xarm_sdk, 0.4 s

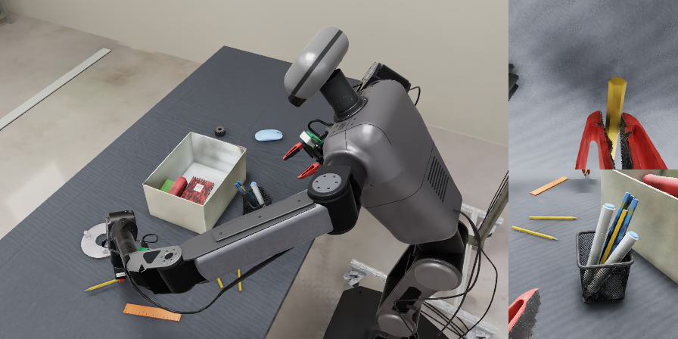R 201 -105 175, 57 73 -37, 79 -61 0, 89. L 530 396 36, 16 13 -98, -72 70 -2, 6. Camera -111 867 1127, 31 -66 -69, -91 -42 0
right.set_servo_cartesian([200.7, -105.3, 174.9, 179.6, -68.4, 52.5])
right.set_gripper_position(840)
left.set_servo_cartesian([530.1, 395.9, 36.5, -178.6, 11.5, -133.8])
left.set_gripper_position(60)

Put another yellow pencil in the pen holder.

right.set_servo_cartesian([200.6, -107.2, 173.4, 179.5, -68.1, 52.4])
right.set_gripper_position(850)
left.set_servo_cartesian([455.2, 327.2, 103.0, -164.3, -1.8, -110.8])
left.set_gripper_position(0)
